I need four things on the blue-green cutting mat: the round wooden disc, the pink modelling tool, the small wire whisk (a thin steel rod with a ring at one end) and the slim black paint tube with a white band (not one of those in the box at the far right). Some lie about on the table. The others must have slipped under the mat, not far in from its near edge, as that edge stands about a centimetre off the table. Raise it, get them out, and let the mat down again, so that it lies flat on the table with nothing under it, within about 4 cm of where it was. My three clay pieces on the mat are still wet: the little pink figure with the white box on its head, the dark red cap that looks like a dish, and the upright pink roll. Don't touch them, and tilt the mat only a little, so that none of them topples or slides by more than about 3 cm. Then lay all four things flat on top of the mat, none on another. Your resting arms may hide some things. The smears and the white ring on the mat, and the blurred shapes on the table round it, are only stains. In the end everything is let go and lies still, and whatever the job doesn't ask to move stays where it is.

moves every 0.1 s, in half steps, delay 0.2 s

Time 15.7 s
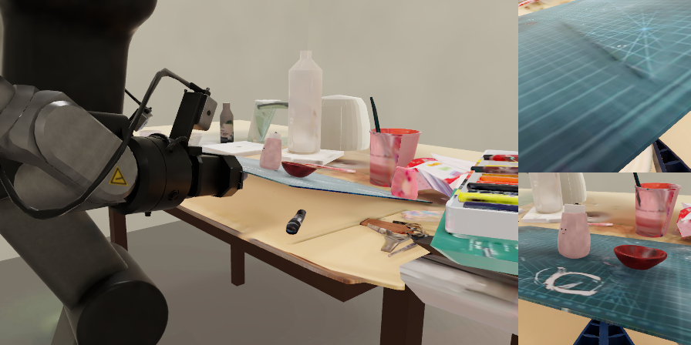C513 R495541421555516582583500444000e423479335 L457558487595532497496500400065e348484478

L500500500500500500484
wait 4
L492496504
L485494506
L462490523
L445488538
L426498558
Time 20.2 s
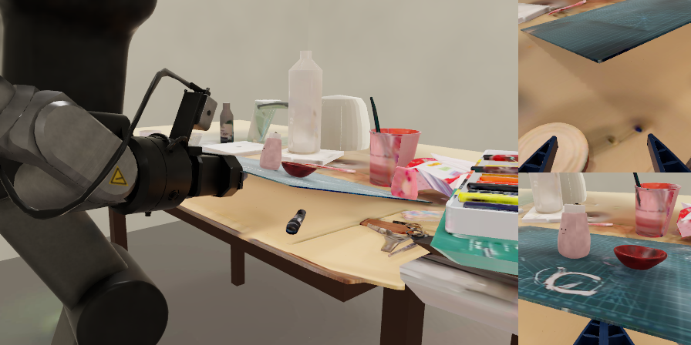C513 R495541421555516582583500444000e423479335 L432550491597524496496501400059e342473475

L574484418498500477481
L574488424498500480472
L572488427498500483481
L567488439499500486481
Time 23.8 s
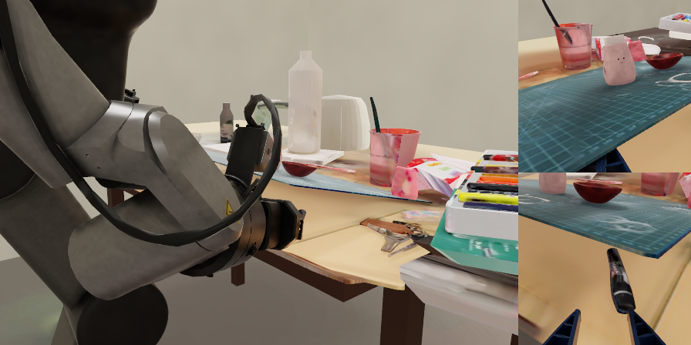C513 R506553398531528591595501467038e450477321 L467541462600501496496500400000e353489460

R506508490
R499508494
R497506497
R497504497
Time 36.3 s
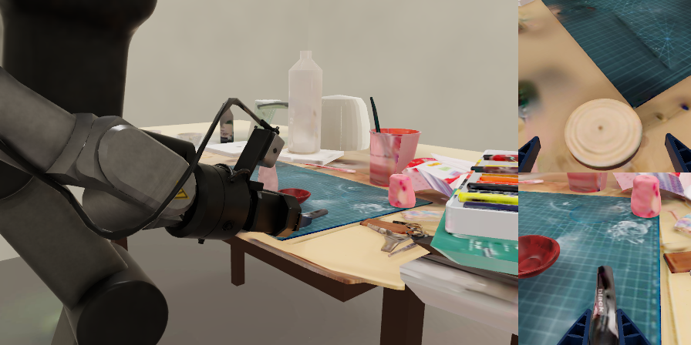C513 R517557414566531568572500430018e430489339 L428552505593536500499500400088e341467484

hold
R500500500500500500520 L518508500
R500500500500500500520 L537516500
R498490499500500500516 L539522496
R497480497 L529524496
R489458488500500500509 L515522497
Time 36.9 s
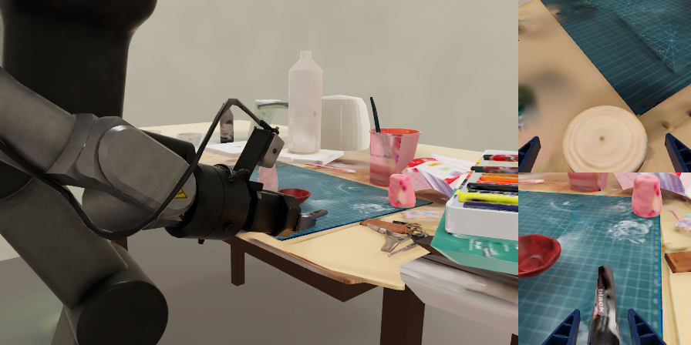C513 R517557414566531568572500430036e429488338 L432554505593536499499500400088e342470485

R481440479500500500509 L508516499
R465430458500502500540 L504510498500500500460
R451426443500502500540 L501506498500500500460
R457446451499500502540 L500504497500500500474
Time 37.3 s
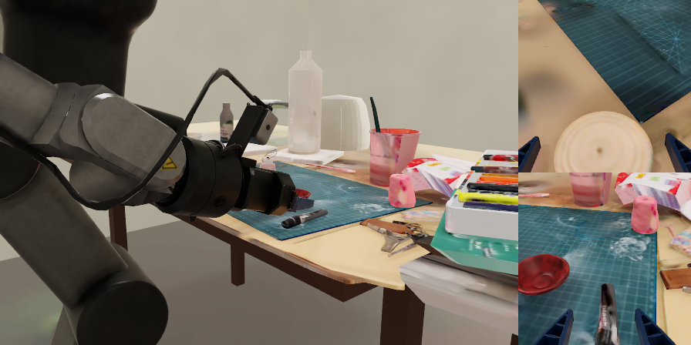C513 R514547412566530569572500431051e426482335 L435557505593536499499500400082e343474485

R471466466497500503524 L500502497500500500484
R486484483499500502511 L500502497500500500484
R495494493 L500502497500500500484
L500502497
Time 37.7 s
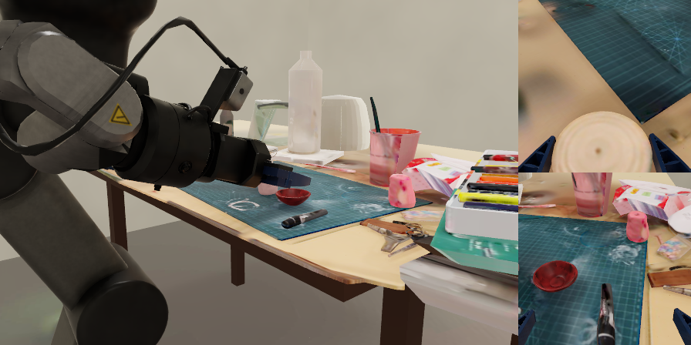C513 R507538404566531568572500430100e420468332 L435557505594535499499500400065e344474485

L500502497
L500502497
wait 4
L498494499
L498484499
L516474493
L534470487
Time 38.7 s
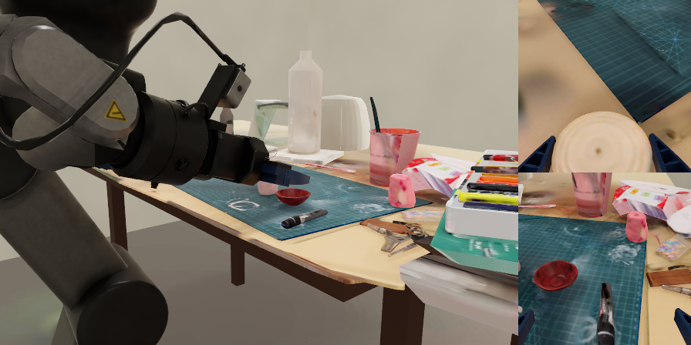C513 R506537403566531568572500430101e420467332 L435557504593535499499500400065e343474485

L565478469
L587490455
L598492451
L592494455
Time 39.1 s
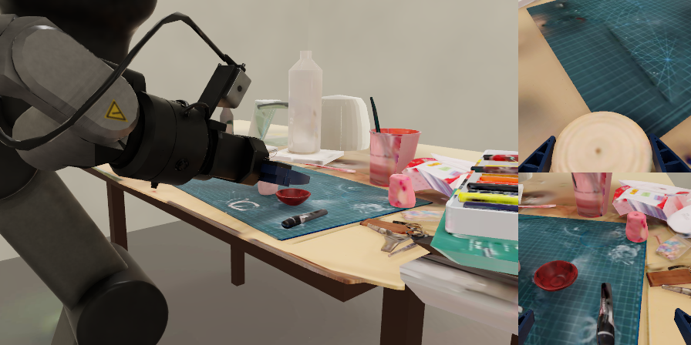C513 R506537403566531568572500430101e420467332 L444554500593537500500500400065e343473484

L567500467
L542506481
L519512493
L507516498
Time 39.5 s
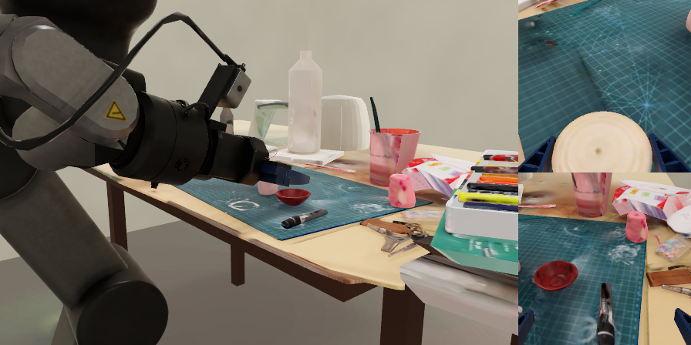C513 R506537403566531568572500430101e420467332 L459554492593536499499500400065e347481483

L502512501
L502506501
hold
hold
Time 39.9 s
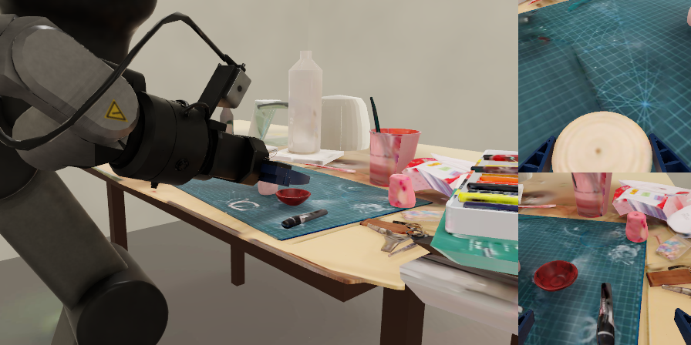C513 R506537403566531568572500430101e420467332 L460557491593536499499500400065e348484483

hold
hold
L500502503500500503520
L500502503500500503520
L502498501500500500515
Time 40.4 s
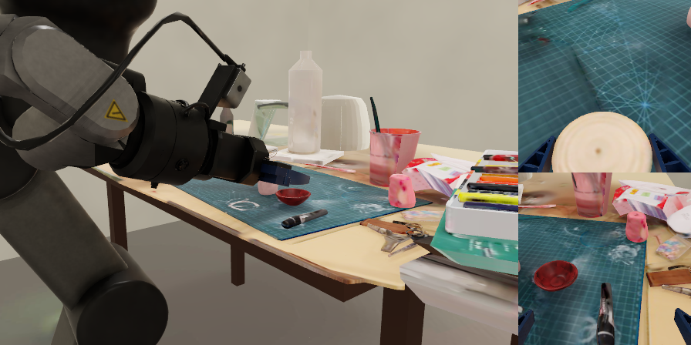C513 R506537403566531568572500430101e420467332 L461557491593536499499500400067e349484483

hold
hold
hold
hold
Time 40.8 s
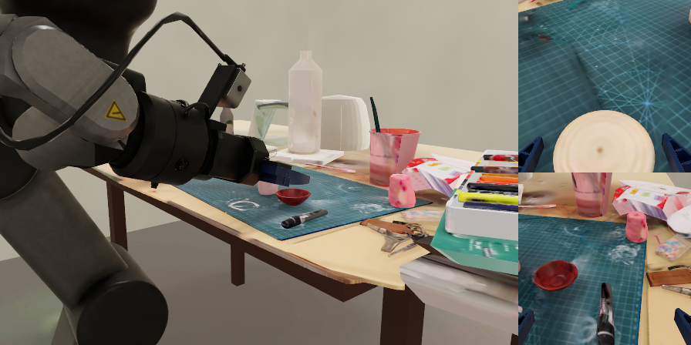C513 R506537403566531568572500430101e420467332 L461557492593536499499500400084e348484483

L498490499
L496480499
L488468508
L482460519500496500500
L465470549500490503496
L450486573498486506500
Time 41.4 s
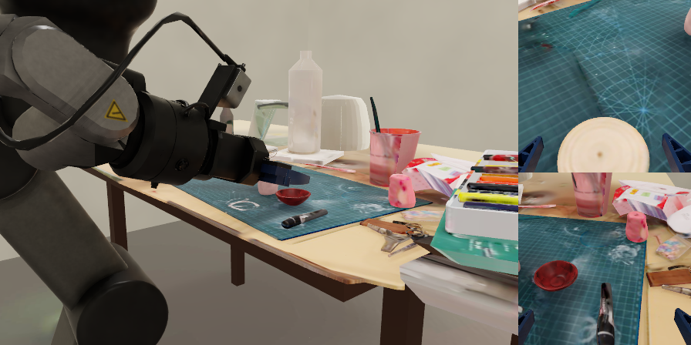C513 R506537403566531568572500430101e420467332 L459553492593536500500500400084e347481483

L440496591499484507492
L436500595499482507494
L434500598499482507492
L434500598501482506494
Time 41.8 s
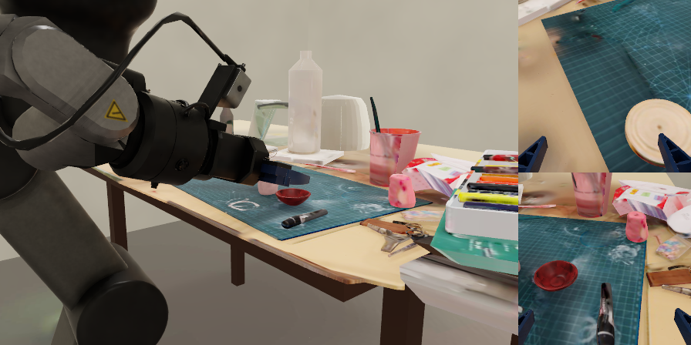C513 R506537403566531568572500430101e420467332 L449550506592539508510499400077e343473484

L435502600502482507492
L435502600499482507494
L436498598499482507492
L436498598499482507494
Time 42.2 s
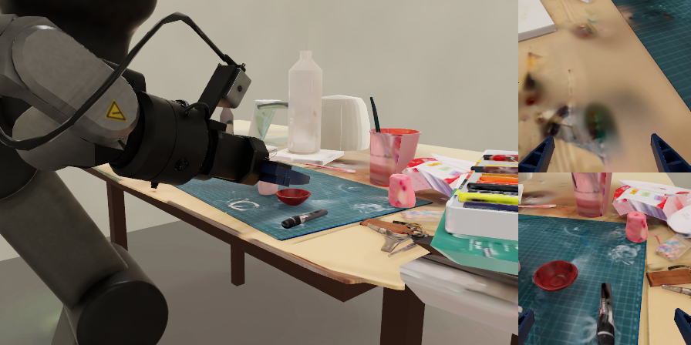C513 R506537403566531568572500430101e420467332 L436550526588543520523499403067e341468486

L436498598501482506492
L435500600501482506495
L447498589501484506492
L455496579501488506494
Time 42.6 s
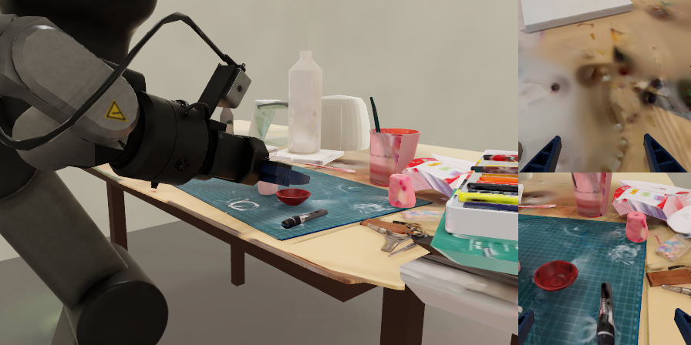C513 R506537403566531568572500430101e420467332 L422551546582548531535499406057e341465490

L471496554500492503500
L482496537
L494496516
L499496507
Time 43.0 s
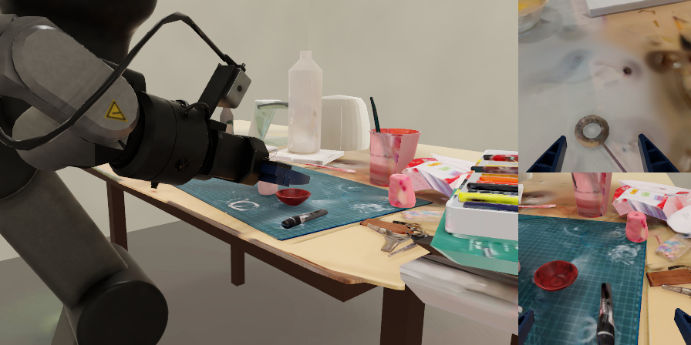C513 R506537403566531568572500430101e420467332 L414551559578550537543500410051e342464495

L503496503
L503496503
L503496503
L503496503
L503496503
L503498503
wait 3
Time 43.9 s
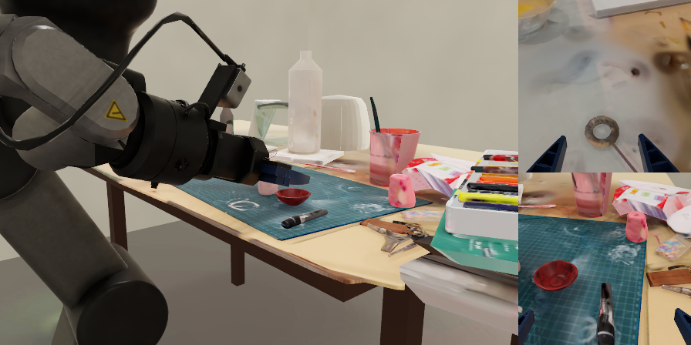C513 R506537403566531568572500430101e420467332 L413551560578550537543500410051e343464496

hold
L512512507
L525526513
L525532513
L521532509
L512524505
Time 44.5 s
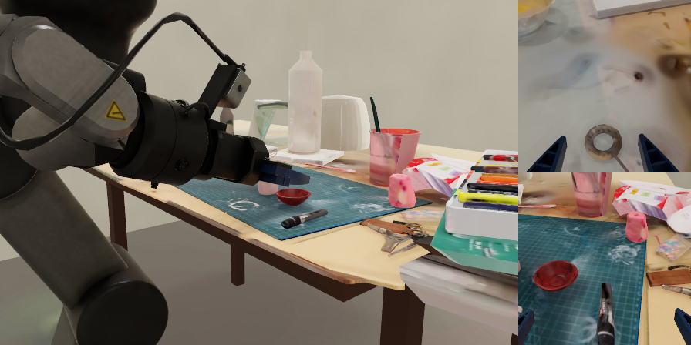C513 R506537403566531568572500430101e420467332 L417554563578550537543500410051e345467498

L506514502
L500508500499498502461
L498506499499498502461
L500504497500500500475
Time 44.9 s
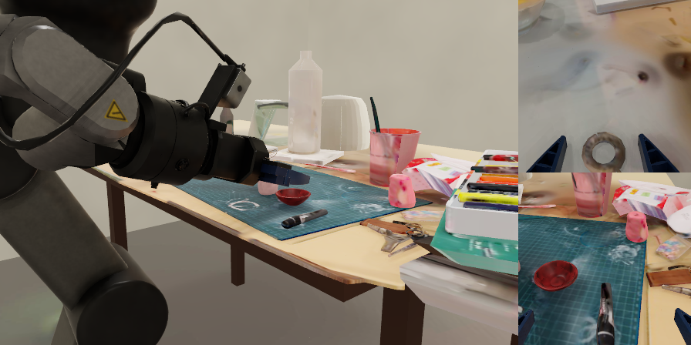C513 R506537403566531568572500430101e420467332 L419557564578550537543500410044e346470499

L498504496500500500484
L498504496500500500484
L498504496500500500484
L497504497
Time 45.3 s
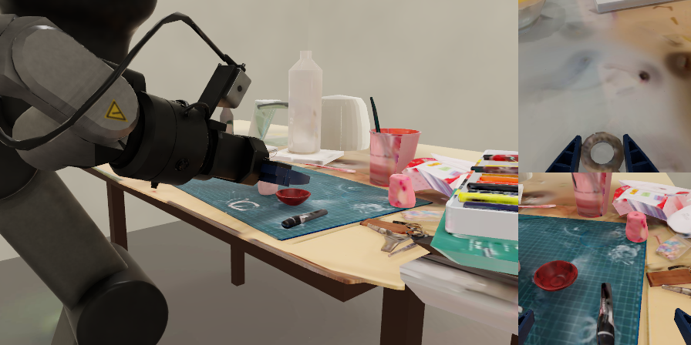C513 R506537403566531568572500430101e420467332 L419557564578550537543500410029e346471499

L497504497
L498504499
L498504499
L497504497
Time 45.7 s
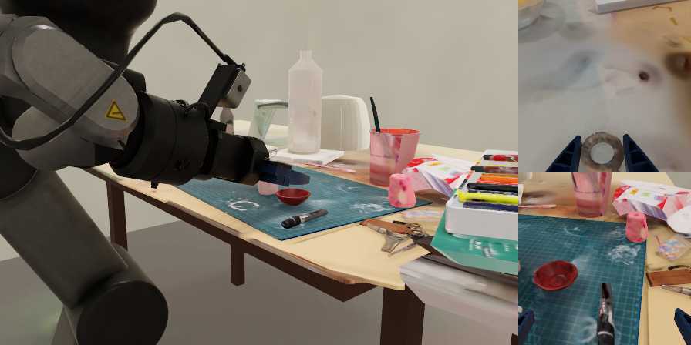C513 R506537403566531568572500430101e420467332 L419557564578549538543500410029e346470499

L497504497
L497504497
L497504497
L497504497
L497504497
L497502497
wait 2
L498492499
L498484499
L520474488
L544468479500504500490
L574476458501508498490
L593488448501508498490
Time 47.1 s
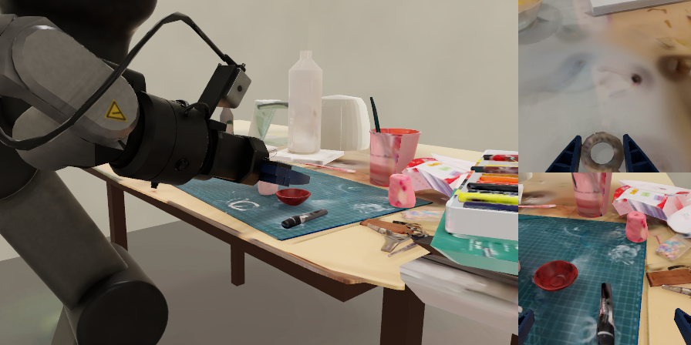C513 R506537403566531568572500430101e420467332 L421555561578551537543500410029e345469498

L605492437500510497490
L605492437500512497490
L606492435500510497488
L606492435500510497500
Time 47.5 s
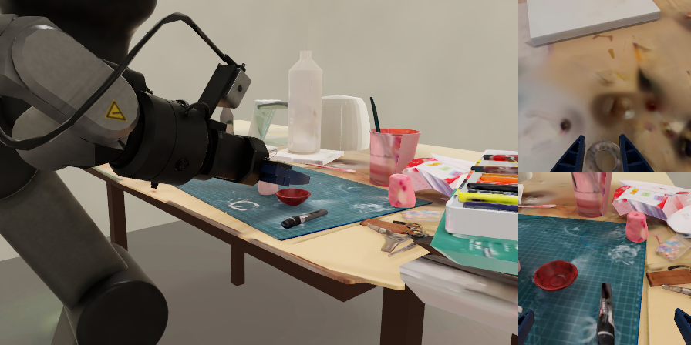C513 R506537403566531568572500430101e420467332 L438554550579551533538501407019e346470498

L606492435500512497500
L500500500500500500500
L500500500500500500500
L504508498
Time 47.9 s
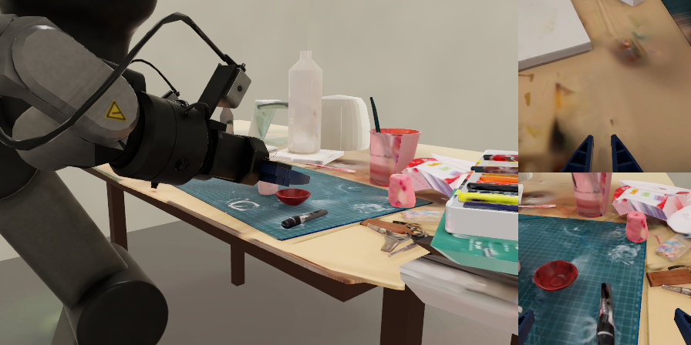C513 R506537403566531568572500430101e420467332 L455553539582551528532500405013e350477500

L527490486
L504496501
L504496501
L491490505501498498504
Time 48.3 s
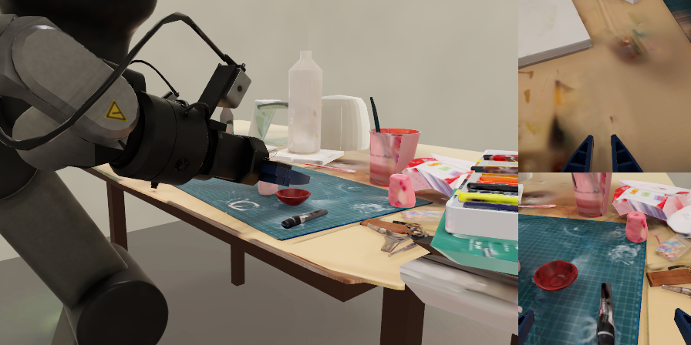C513 R506537403566531568572500430101e420467332 L455554539581552528532500405013e349477499

L478484510501498496500
L451480521502494494514
L429478532502488491512
L408488538505484491514
L402496543505482491509
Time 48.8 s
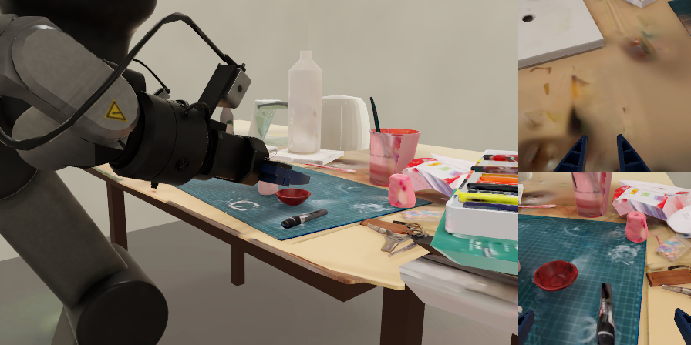C513 R506537403566531568572500430101e420467332 L448551541582549530535500406024e347474495

L396500543505480491513
L399498543505480491509
L410500537504484493512
L423498532505486494508
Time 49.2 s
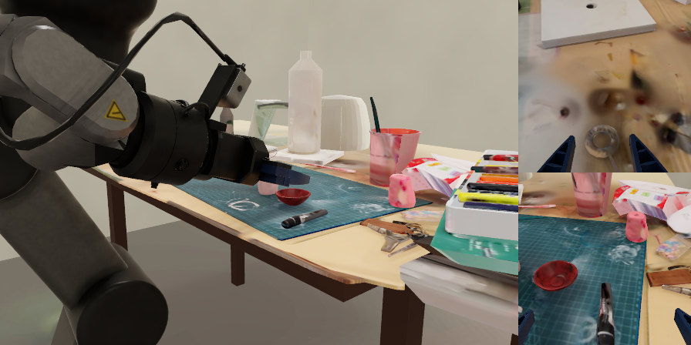C513 R506537403566531568572500430101e420467332 L429551549580542542546500411041e343473484

L448496525504490495500
L467496517503494497500
L488494511
L496496507
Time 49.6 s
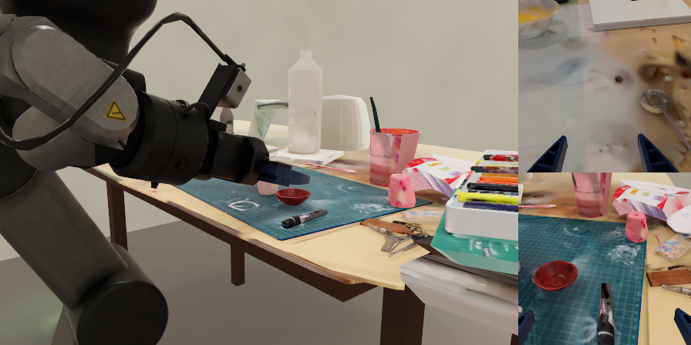C513 R506537403566531568572500430101e420467332 L415551554578539549553500415050e343473479

L502494504
L503494505
L503494505
L503494505
L503494505
L503494505
L503494505
L502494504
L502496501
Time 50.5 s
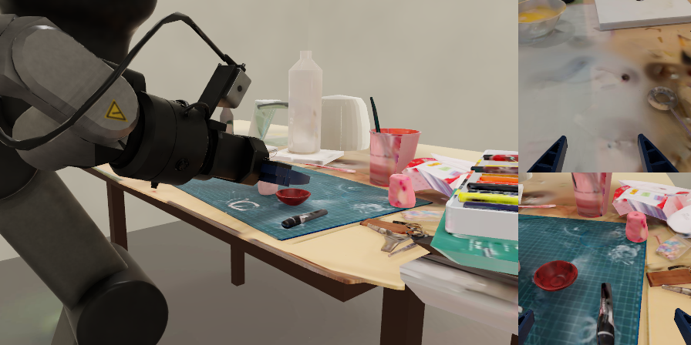C513 R506537403566531568572500430101e420467332 L414551554578538550554500416050e343474479

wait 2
L513500497
L524502494
L548508483500500497500
L567512475
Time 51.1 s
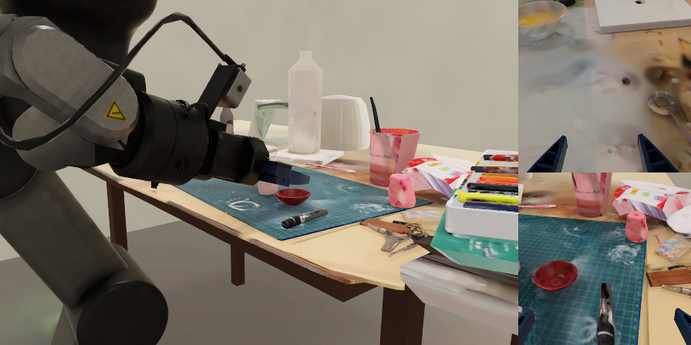C513 R506537403566531568572500430101e420467332 L415551555578538550554501416050e343474479

L580512473501500496500
L579512474
L558514483
L538516495
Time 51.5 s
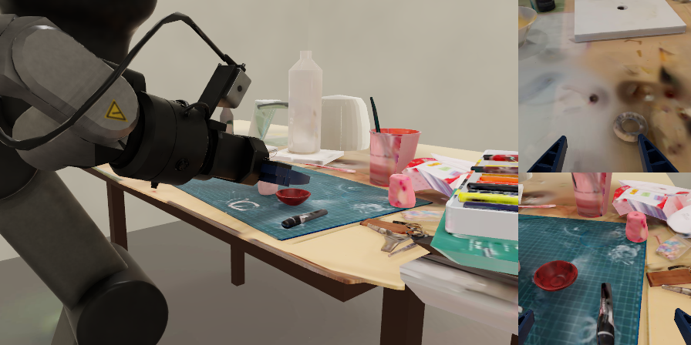C513 R506537403566531568572500430101e420467332 L428553551578536551554500416050e345480477

L522518502
L513518503
L507514504
L504510501
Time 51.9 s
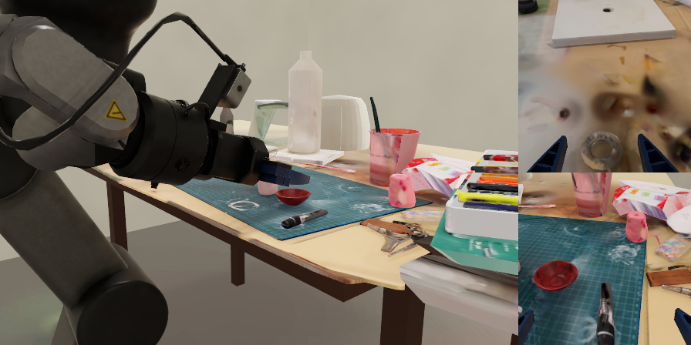C513 R506537403566531568572500430101e420467332 L435556550579535551554500416050e349485476

L503506500
L501504498
hold
L500504497
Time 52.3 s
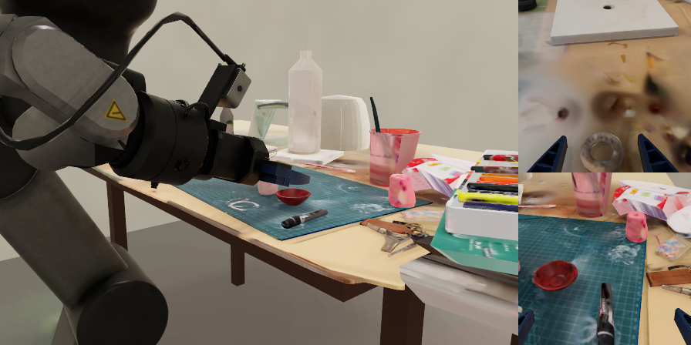C513 R506537403566531568572500430101e420467332 L436557550579536551554500416050e349486477

L500504497
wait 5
L500502500500500500490
L497502500500500500490
L497502500500500500466
L500500500500500500471
L500500500500500500483
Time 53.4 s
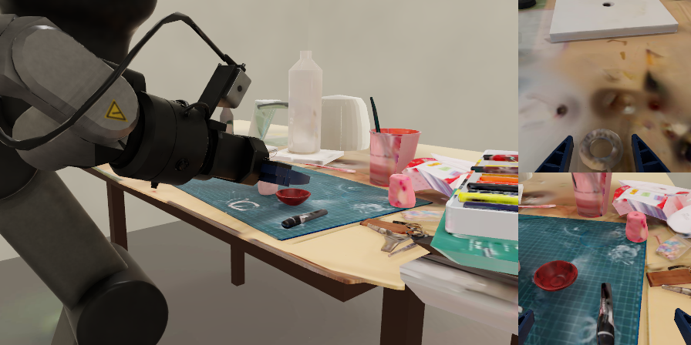C513 R506537403566531568572500430101e420467332 L435558550578536551554500416036e350487477

L500500500500500500483
L500500500500500500483
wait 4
L500494500
L500488500
L501476498
L503466500
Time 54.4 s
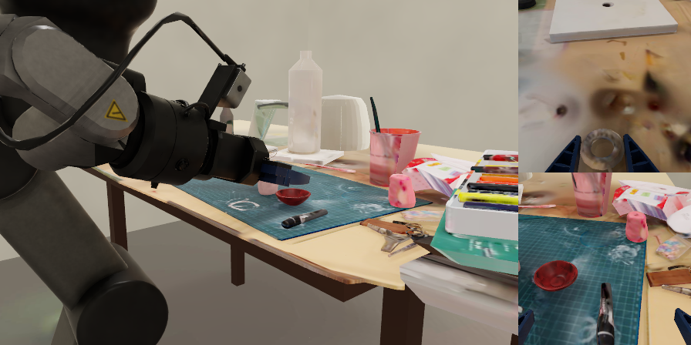C513 R506537403566531568572500430101e420467332 L436557550579536551554500416030e349486477

L523470488500506500490
L543478476500510500490
L566488459500514500490
L581494450500516500490
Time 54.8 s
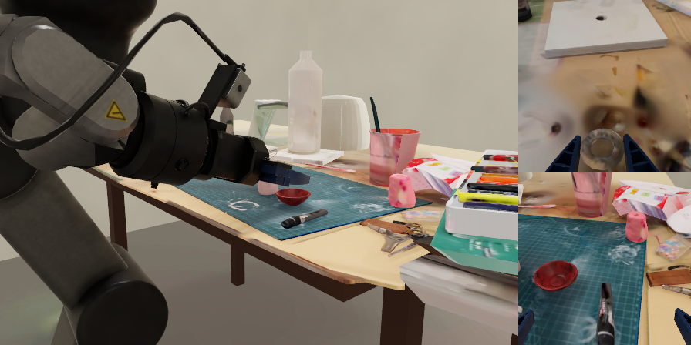C513 R506537403566531568572500430101e420467332 L439552548579536549552500415030e348484478

L588496448500518500490
L588494448501518498490
L588494448501518498490
L588496448498518499490
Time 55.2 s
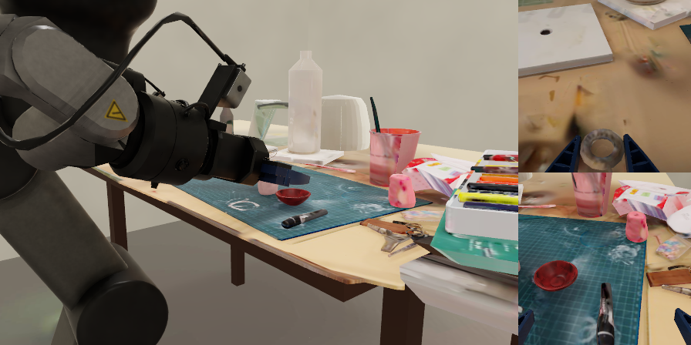C513 R506537403566531568572500430101e420467332 L456552537585537539541501409030e351487482

L588494448498518499490
L588494448500518500490
L586494447500518500490
L586494447501518498490
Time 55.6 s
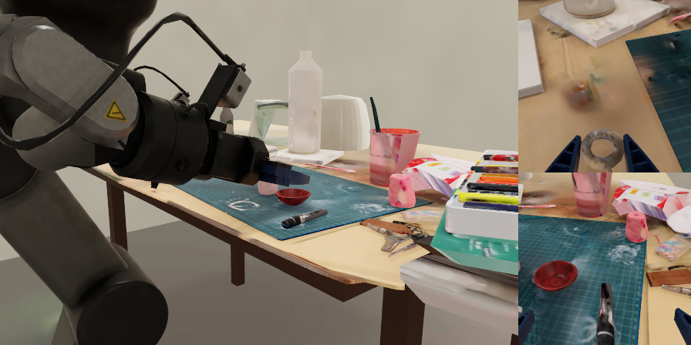C513 R506537403566531568572500430101e420467332 L471552528588537529532500405030e356492487

L586494447501518498490
L586496450500516500490
L571500458500514500490
L557504467500512500490
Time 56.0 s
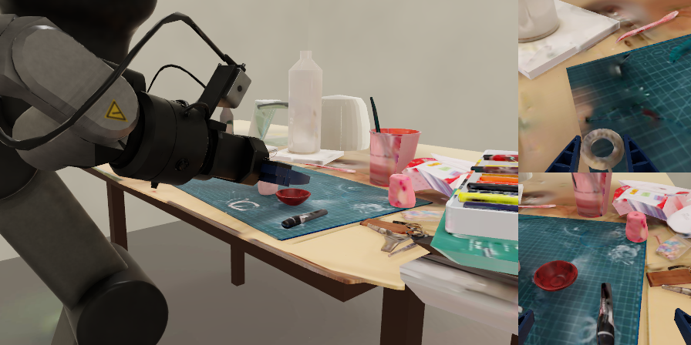C513 R506537403566531568572500430101e420467332 L488552518591537519520500402030e364498494

L531514482500506500490
L514518493
L503520497
L501516498
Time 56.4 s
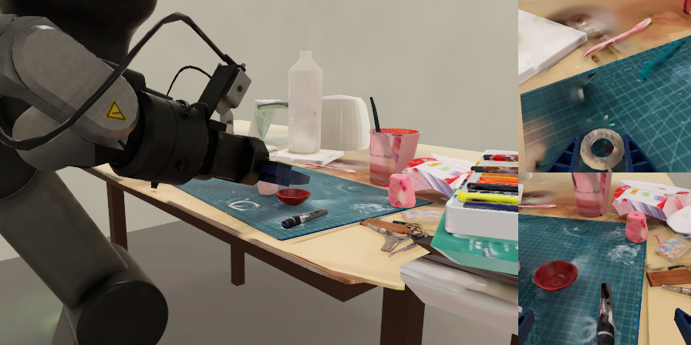C513 R506537403566531568572500430101e420467332 L498553512592537513514501401030e372502498

L501510498
L500506500
hold
hold
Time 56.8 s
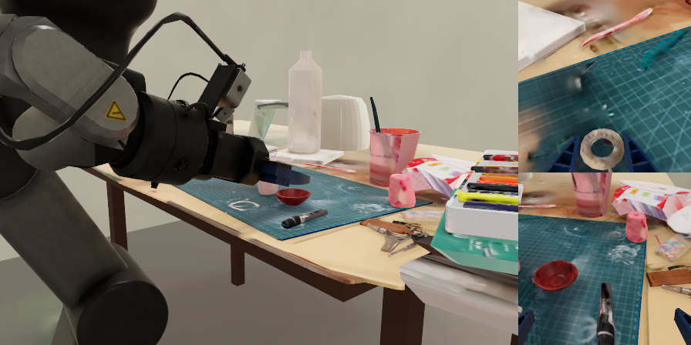C513 R506537403566531568572500430101e420467332 L498557512592537513514500401030e373503497

hold
hold
L500500500500500500520
L500500500500500500520
L500500500500500500515
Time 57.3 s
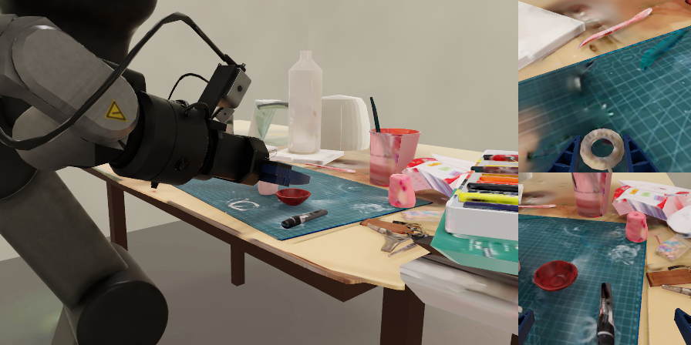C513 R506537403566531568572500430101e420467332 L498557512592537513514500401032e373503497

hold
hold
hold
hold
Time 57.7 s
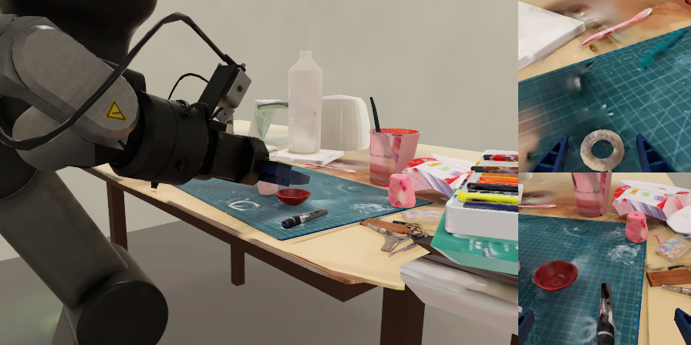C513 R506537403566531568572500430101e420467332 L498557512592537513514500401048e373503497

L498492499
L498484499
L500470500499504502500
L500462503
L536466504502518507500
L564476504503530513500
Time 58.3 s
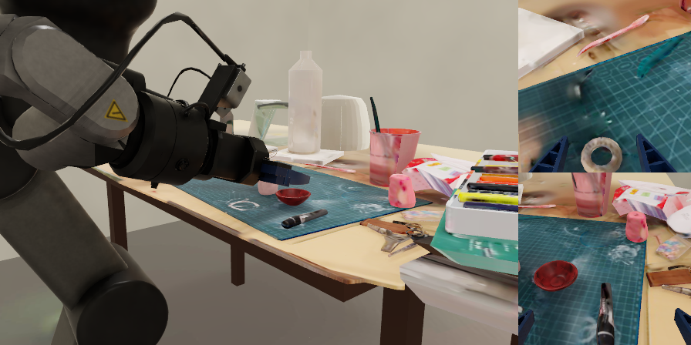C513 R506537403566531568572500430101e420467332 L498553512592538512512500401048e374500502

L592478514507540516492
L602488512506542521492
L597488508506540518491
L567486514507526511495
